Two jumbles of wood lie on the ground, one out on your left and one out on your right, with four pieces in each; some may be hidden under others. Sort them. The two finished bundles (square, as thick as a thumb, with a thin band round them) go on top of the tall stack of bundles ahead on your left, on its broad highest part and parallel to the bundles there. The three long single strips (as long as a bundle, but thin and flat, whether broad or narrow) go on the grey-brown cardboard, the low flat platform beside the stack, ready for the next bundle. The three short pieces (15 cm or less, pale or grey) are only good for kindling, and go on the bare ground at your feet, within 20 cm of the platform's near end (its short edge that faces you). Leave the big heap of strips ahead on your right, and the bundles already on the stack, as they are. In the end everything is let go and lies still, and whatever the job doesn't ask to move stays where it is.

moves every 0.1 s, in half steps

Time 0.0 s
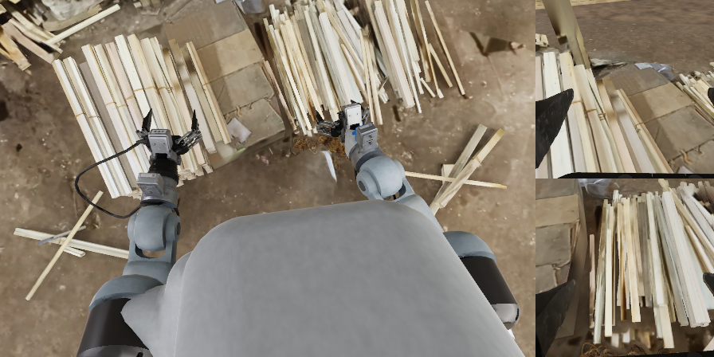C581 R545742343476557578595499530102e602687202 L444705327501526596600500499101e440681164

R517478494498504500500 L478506484496502500500
R531454489494508499500 L457510468492504499500
R577448474492518497500 L418518439486506503500
R612454461490524497500e531454453 L395522421480510504500e429416449
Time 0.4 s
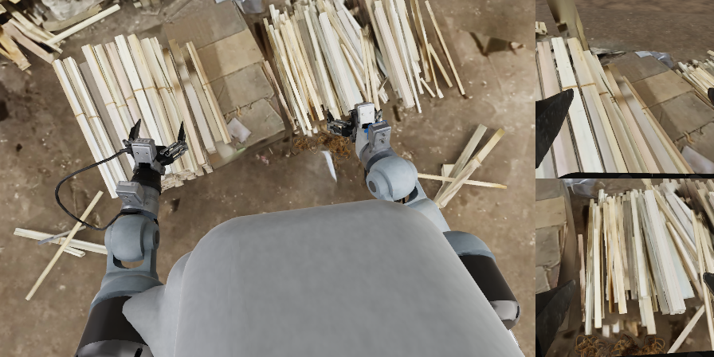C581 R556735339483562577598501521102e603684197 L434708319506533594600498494101e434673159

R636476449484530496500e533446451 L376526411473512507500e420404454
R640482450482530494500 L376528411469514507500
R640490448480534496500 L372530411467514509500
R642490450480538498500e542450480 L370530411467516511500
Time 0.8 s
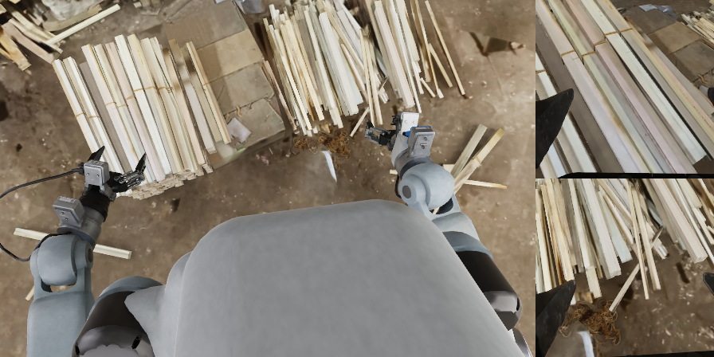C581 R583733328501572569600501497102e607675189 L412713301515553584598499482101e419655152

R640490450478538500500e576430500 L370530409465516511500
R642490450478536500500 L368530408463516510500
R642490450478538502500 L370528409465516513500
R646492450478540502500e556434506 L368528408465516513500
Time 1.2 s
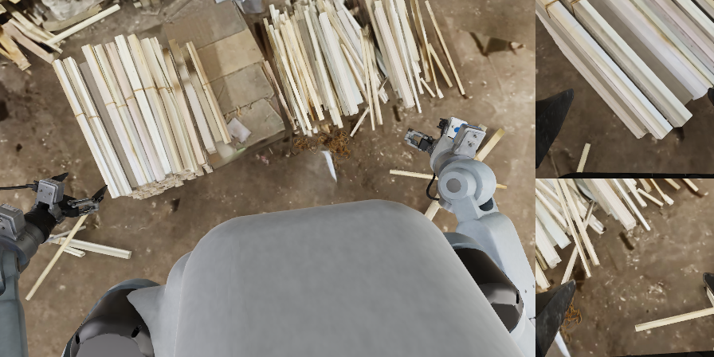C581 R610732317515583554595502470102e619663189 L388719283521573565595500469101e405640154

R648492450480538502500e554432505 L371530407465516513500
R648492448481536504500 L370528411466514515500
R650492449481534506500 L372528409470514515500
R650492449483534506500e543424508 L374526409473514513500
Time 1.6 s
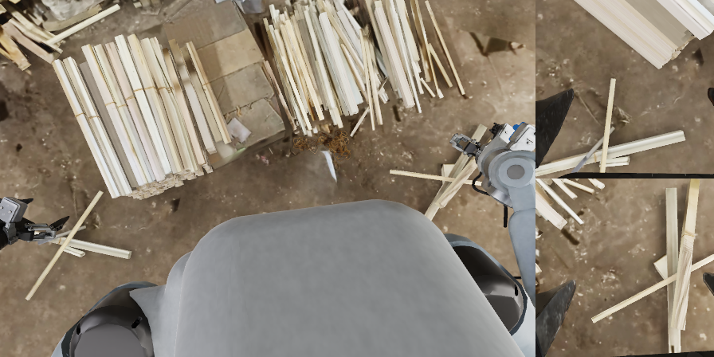C581 R637731307521590537585502447102e627651189 L364724265521587545590501457101e395629161

R648492448485530505500e543416508 L378528409475510512500
R642496446485526505500 L382526414479508512500
R611496459490518503500 L408520431485504509500
R583496470494512501500e521444508 L433514449489502505500
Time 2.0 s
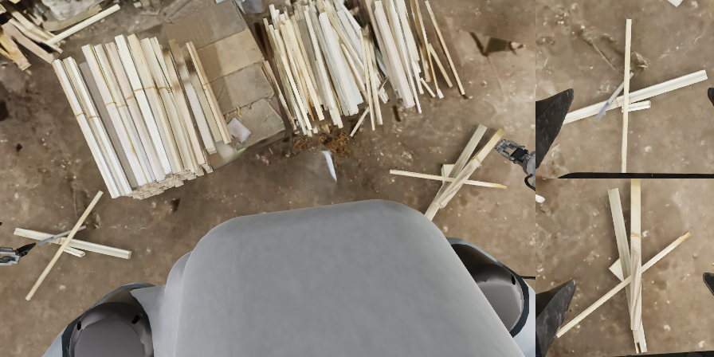C581 R660730299522594527576501435102e633638191 L344728250517593532587501451101e389624166

R540500484498506502500e514464505 L466506475494502501500
R521500492 L487502491
hold
hold
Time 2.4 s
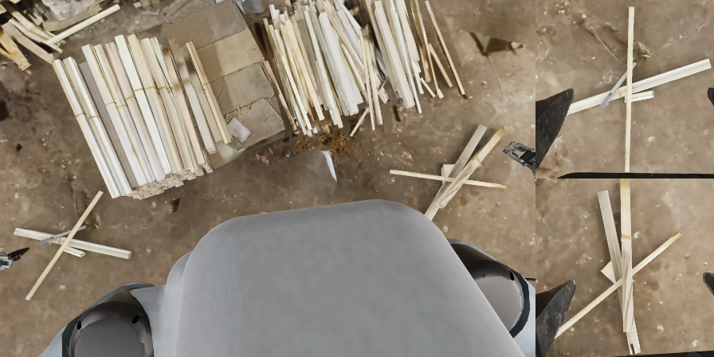C581 R664730297522594525574500433102e635635192 L341729248517594530587500451101e388624168

hold
hold
R506518517500500500460 L493520489496500504486
R515538536500500500460 L486540479491500505486
R513582531500502500460e539478570 L479574466483500510460
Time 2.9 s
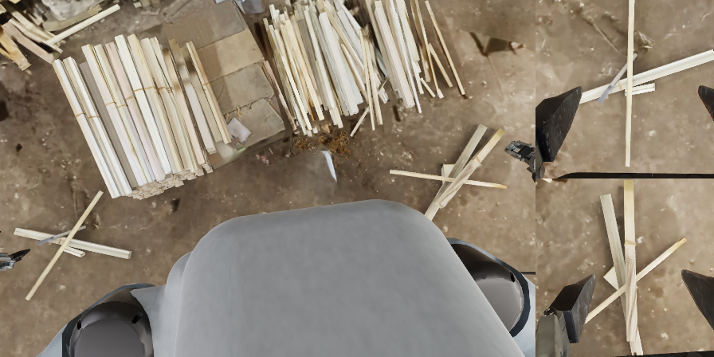C581 R665735303522594527574502433067e638635198 L339735245513596526587501451085e386624170

R510618519500504500474e542474581 L472598461479500514468
R505644490494502499486 L478614464476502516460
R506648484496502500494 L480620464476502516472
R503642488 L487624471468502521482
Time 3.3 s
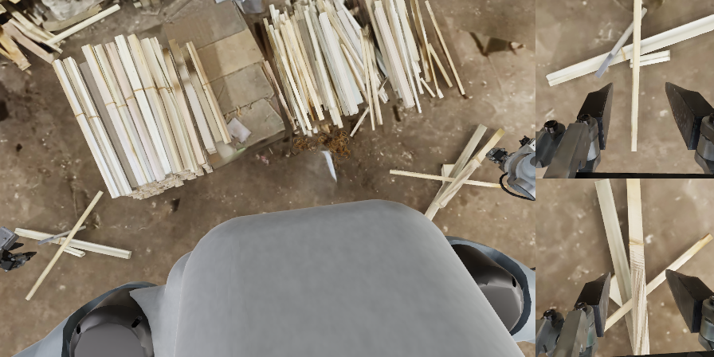C581 R666762304523594527573502432048e644634213 L333757239501600509587504450040e380625181

R505636488496502500500 L490622475461500524494
R503580492 L501574488475504514500
R502554498e489548509 L494572481468502519500
R501556506e482560500 L490598483455498530500
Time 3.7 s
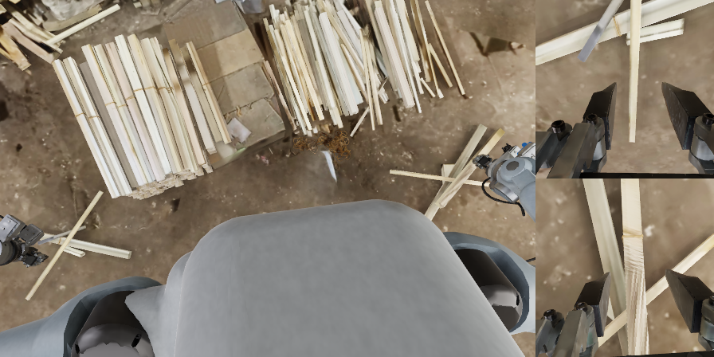C581 R667778304523594526573501431048e644642221 L332773234489599489586504449037e374629197

R496546498 L494600501461502526500e526660537
R498516498 L504600524472500521500e534658540
L510570541487502511500e524606539
L510530539
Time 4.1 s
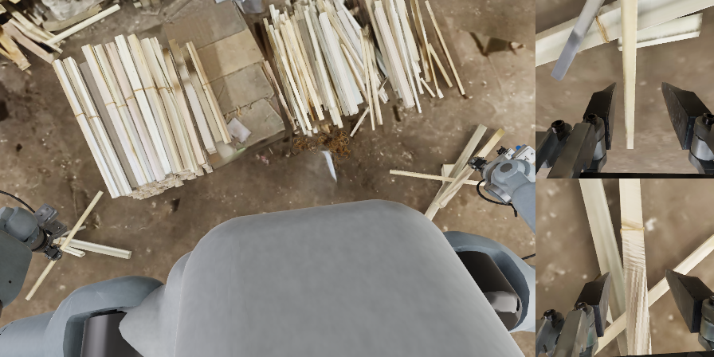C581 R666782303523594525572501431048e642647221 L333787234479594474585504447037e378649201

L491500513
hold
hold
hold
R496520498502500500500 L500510502495500493500
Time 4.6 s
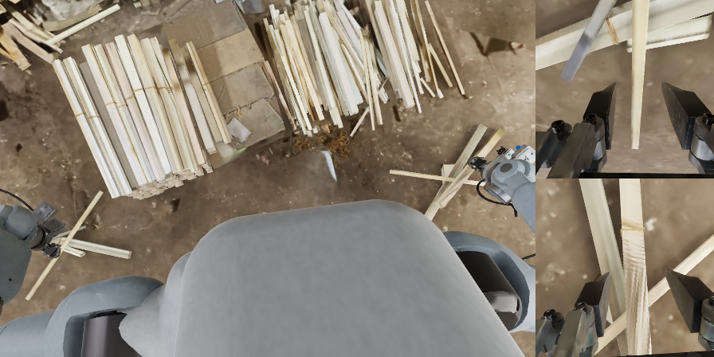C581 R667783304523594526572501431048e642647221 L332787235479594473585503447037e378651203

R496538496 L498522502489500485500
R493546491 L495528506495498489500
R496538496 L492528503
R496532500 L498530498
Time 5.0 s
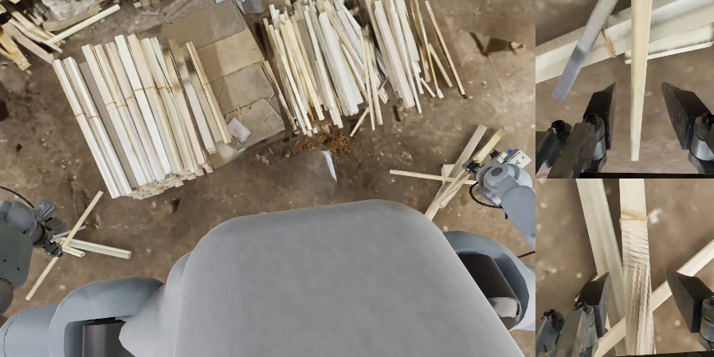C581 R666790303523594526572502431048e640653221 L332793235485594470585497448037e380657208

R496532496 L500530500
R496522498500502502460 L500518502500500500464
R496512498500502502460 L498508502500500500464
R498504500500500500464 L498502502500500500475
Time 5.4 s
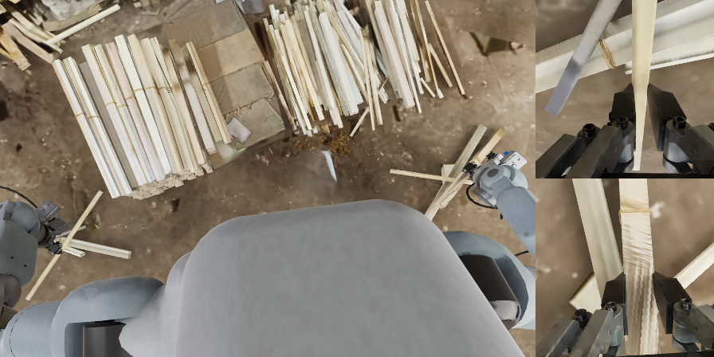C581 R666793303523594526572502431021e638656221 L332796235485594470585497448011e382660209

R498504498500500500480 L502502502500500500490
R498504498500500500481 L502500502500500500490
R498504498500500500481 L502500502500500500490
R498474498 L502472502
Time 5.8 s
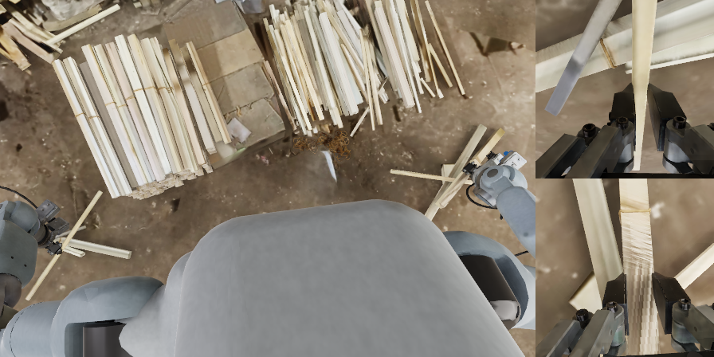C581 R665793302523594526572502431020e639654221 L332795235485594469585496448011e381659209

R498446498 L502444502
R502404504 L496406502
R499380508 L502386500
R497394506e520418480 L502400502
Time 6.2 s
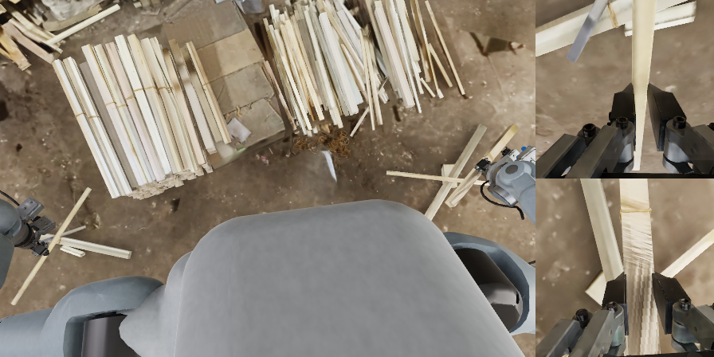C581 R666775302523594526572502430020e644640219 L331776235485594470586497449011e375643204

R496422504e505452470 L504426500
R496460498 L508464497
R498484502 L500488498
L504500498
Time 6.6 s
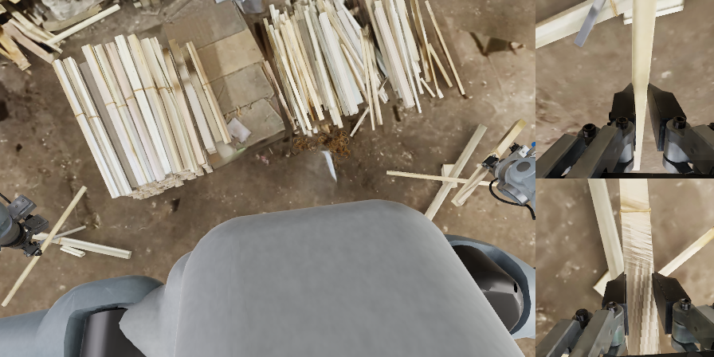C581 R665767302523594526572502431020e645635216 L332770235485594470585497448011e372634204

L500500498
hold
hold
hold
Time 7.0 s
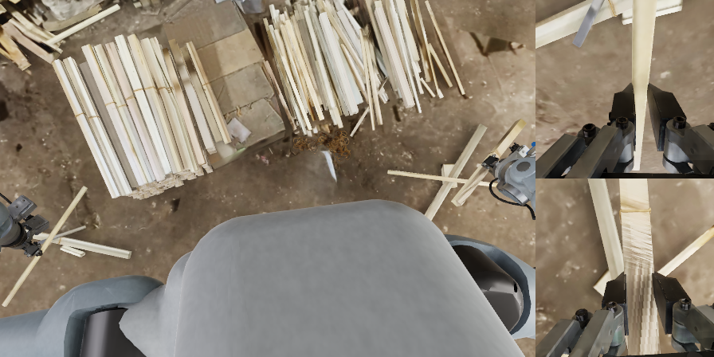C581 R665767302523594526572502431020e645634216 L332770235485594470585497448011e372633205

hold
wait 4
R486476503502498502490 L500472500500504500490
R473450505502496502490 L500446500500506500490
R432434517506490505490 L502404504500514502490
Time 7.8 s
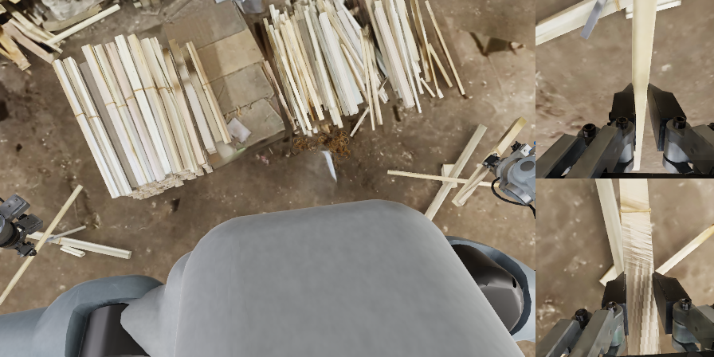C581 R661761303521594527573503432021e644633212 L331762237485595472584498446011e371620210

R395432526509486507490 L510382499498520500490
R367440527511484511490 L515358495494528503490e535292634
R360448528511482511490e485510466 L519356490494528503490
R358454528511480511490e488514475 L547374515498524498490
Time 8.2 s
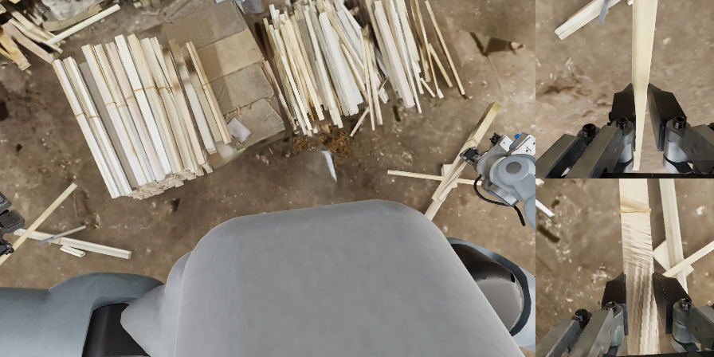C581 R637750307512593535580512441021e642632205 L333735240478594474573499432011e377583232

R358456532513480513490 L551376535500526500490
R356456530513478513490 L568394559500528500490
R358456528513476513490 L578406568500528500490
R357456528513476515490 L592428586502530498490
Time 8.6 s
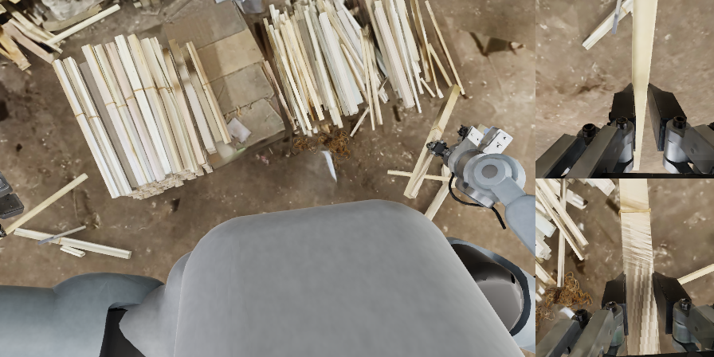C581 R609742312498590543586524455021e641634205 L345713252472594479559500419011e390563236

R356456530512476517490e502518516 L595442594502532498490
R356456530510474517490e504522524 L603462599502534498490
R356456530510474519490 L600474605502536498490e522482518
R362456528510474519490 L604490603502536498490e515496532
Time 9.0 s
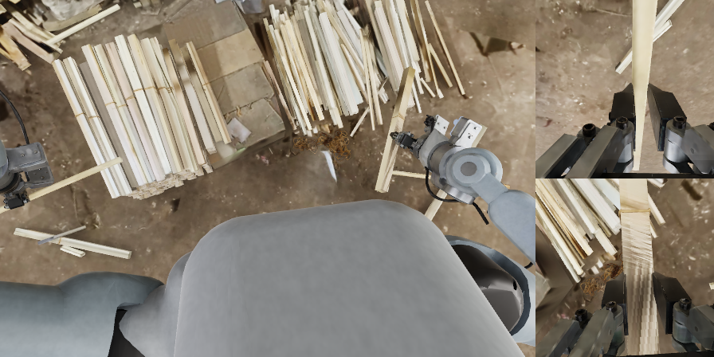C581 R582734318479586547589537472021e643636211 L363705273468594488538501407011e397556240

R371460523508476517490 L604498605502536500490
R387464521507480515490 L604504603502538500490
R400468518505482513490 L604506605502538498490
R424476515505486511490e507506549 L602506605502538498490
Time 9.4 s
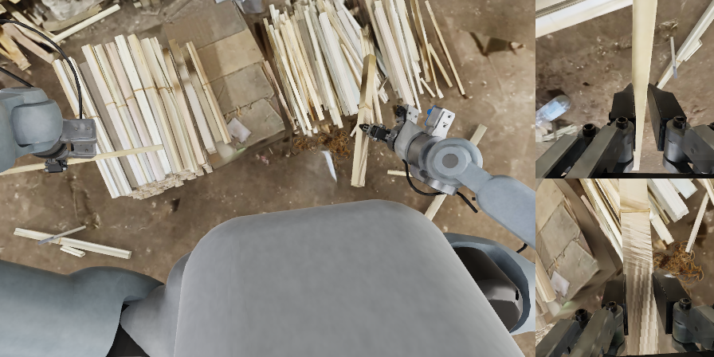C581 R561727322465581547587547485021e646636223 L383706294466594498513503401011e402557251

R440480512503488508490e503510534 L600504605502538500490
R463488508501492506490 L598504604502538500490
R479490508502494502490 L598504606502538498490
R492496503 L600504606502538498490e559508572
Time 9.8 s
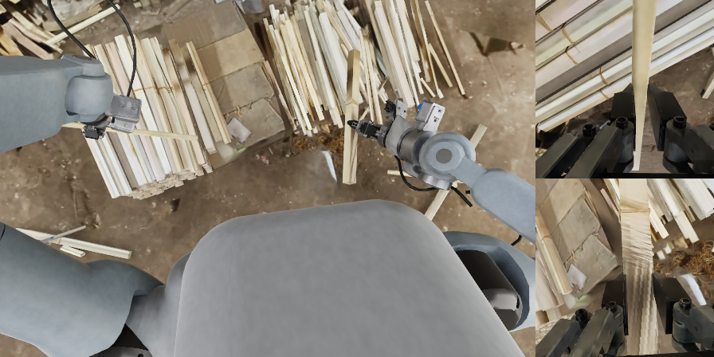C581 R554725323460579546586550490021e646637228 L402706315467594509485504401011e410558266

L598502606502538500490e561510568
L598502608502538500490
L596504608502536498490
L596504608504534498490
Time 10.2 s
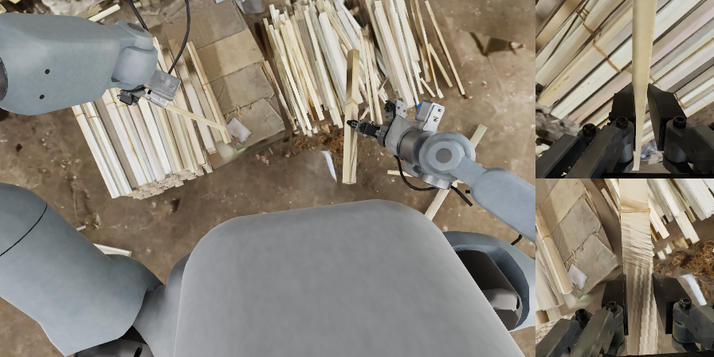C581 R554725323460579546586550490021e646637228 L422707337471594518460506409011e422561278

L594506608504534498490
L596516606502534498490e523550555
L592526606502532498490e515564556
L594546602502530496490
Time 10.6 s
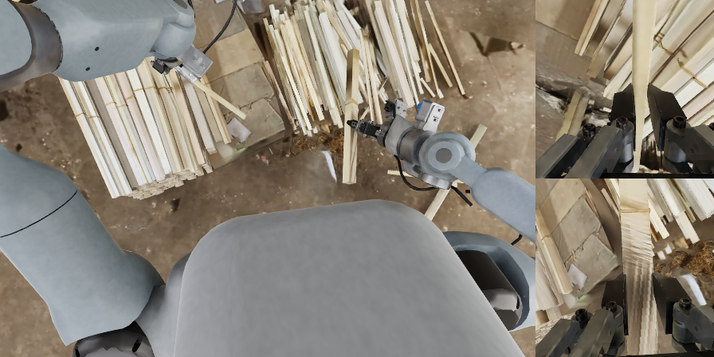C581 R554725323460579546586550490021e646637228 L441711358478594526438507422011e428571289

L589556599502532498490
L578578588502530498490e522598561
L568592581502528498490e509616555
L558616560500524496490
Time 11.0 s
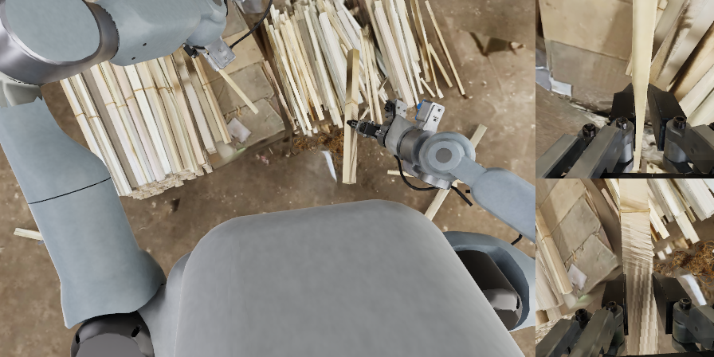C581 R554725323460579546586550490021e646637228 L456727375485594532422509438011e434590301

L549624551500524496490
L531634535500524498490e511632529
L515640528500522500490e502640518
L511644511498516498490
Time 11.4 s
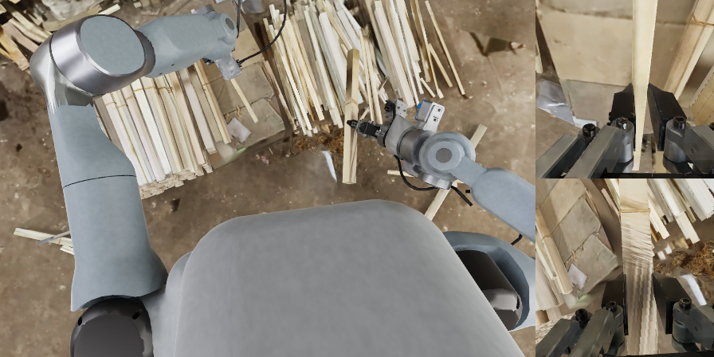C581 R554725323460579546586550490021e646637228 L463750382491594534413510452011e437612306

L507642507500516498490
L498616504502512500490
L488596501500506502490e507594487
L492560503e501568488
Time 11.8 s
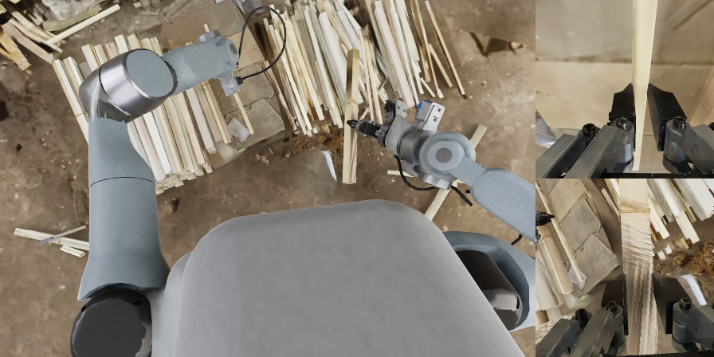C581 R554725323459579546586550490021e646637228 L464775383495594535409510461011e442634306

L496540502
L496516504502498498516
L500504504502500498516
L498500502500500500514
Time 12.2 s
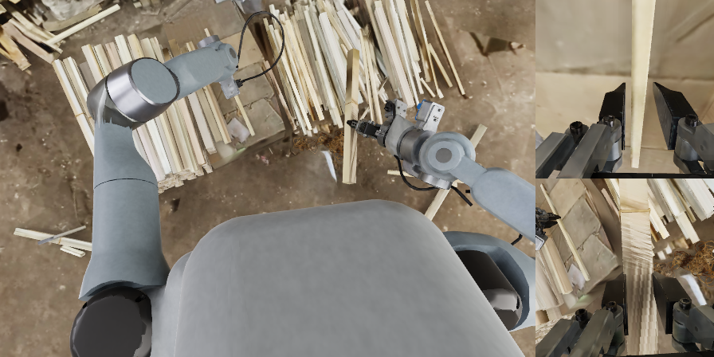C581 R554725323459579546586550490021e646637228 L464779383496593535409511460024e442639305

L498500500500500500505
hold
hold
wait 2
L498468500498496502500
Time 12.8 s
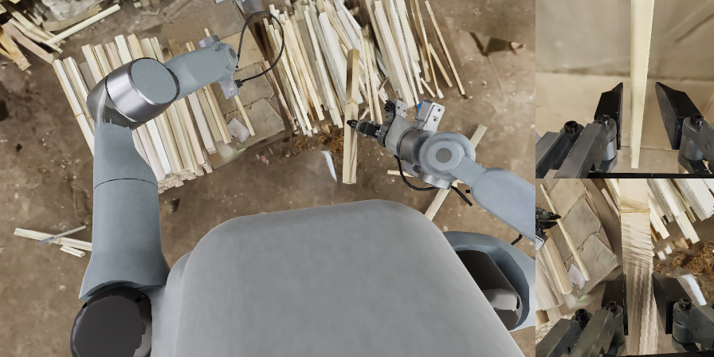C581 R554725323459579546586550490021e646637228 L464778383495594535409510459026e442637305

L498436500498494502500
L496408496492470501500
L492404479482444502500
L499412474478438500500
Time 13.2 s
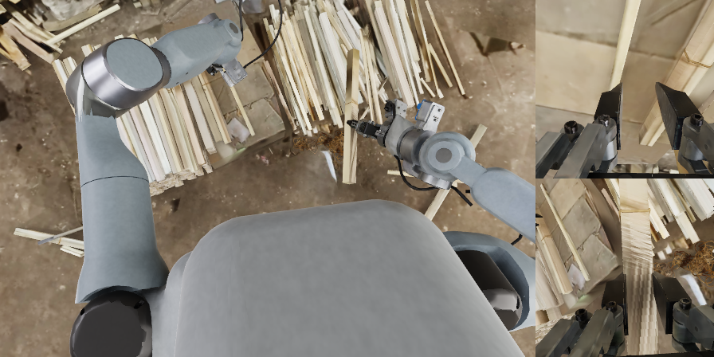C581 R554725323459579546586550490021e646637228 L461762378485596522424503435026e439627306

L496422476478438498500e490484499
L488432479477436492500e482498496
L490438479477432486500
L484442478478432482500
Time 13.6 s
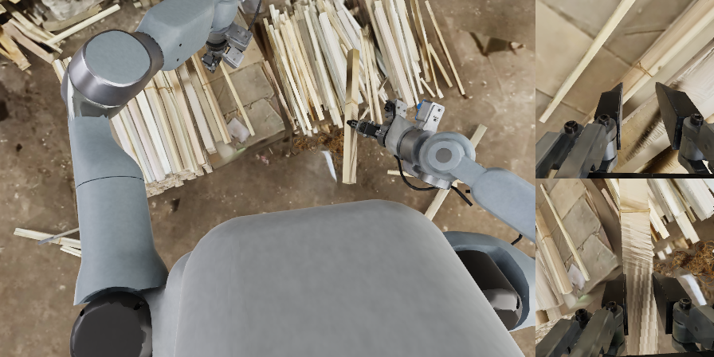C581 R554725323459579546586550490021e646637228 L460749371487599497462492408026e436626306

L486444477478432478500
L480446478481432474500
L484448478483430470500
L484450478487430469500
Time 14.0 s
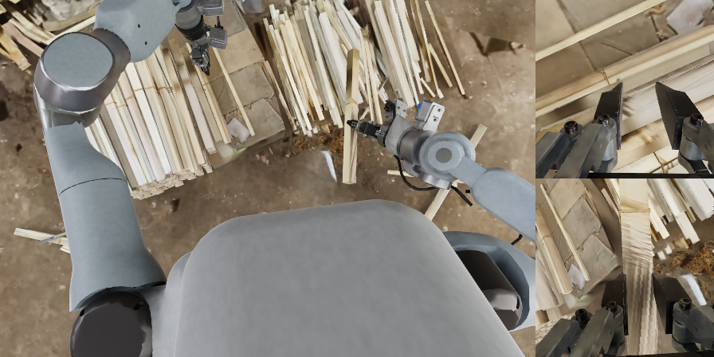C581 R554725323459579546586550490021e646637229 L457739365513598482508481402026e424625302

L486450477489432467500
R476494504502498502490 L491450473493432467500e387474440
R453486509502496504490 L493450471495432467500e383470426
R414472516501492508490 L491450467497436470500
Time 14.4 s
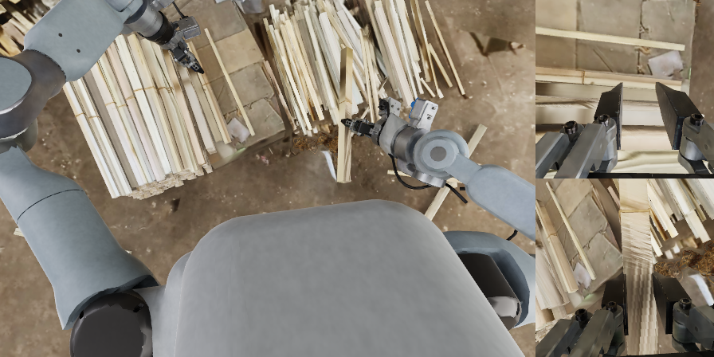C581 R548724324458579545586551492021e645641232 L454729361542590493550470419026e402622288

R387462521503486510490 L493450465499434470500
R365454525504482517490 L502448464501436472500
R364452529504480519490 L504448460500438476500e415486385
R368454529504480519490 L508446463500442480500e434474395
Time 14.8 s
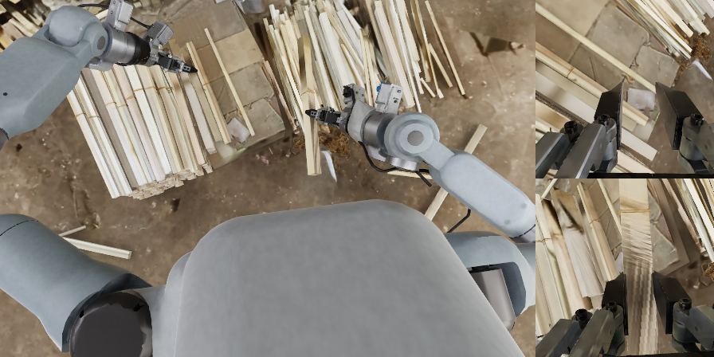C581 R522716328444573540580560504021e635663241 L452719356556581519577458451026e382621265

R370454529504480519490 L502446462498444484500
R369456527502478518490e437560590 L504442462494446483500
R371458527500478518490e438542600 L506438464491450485500e470472421
R373458527500478518490 L509434469489452485505e478466436
